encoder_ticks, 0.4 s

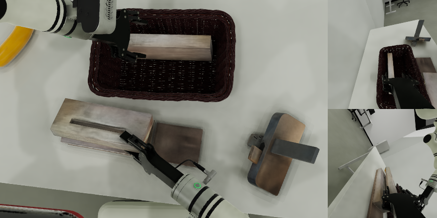R joints -8 106 -152 -68 -177 40 115, 224 6 86, 57 80 -18, 40 -7 91, 41. L joints -69 -95 135 57 -91 -53 53, 426 -18 147, 15 -47 -87, -98 6 -20, 59. Camera 134 -200 850, 21 17 -96, 3 -98 -17
1955,3255,315,1276,29,2507,3352,41,1259,963,3581,2692,1011,1440,2656,59

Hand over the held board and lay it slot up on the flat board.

1951,3256,313,1277,29,2505,3349,42,1259,963,3581,2692,1011,1440,2656,59
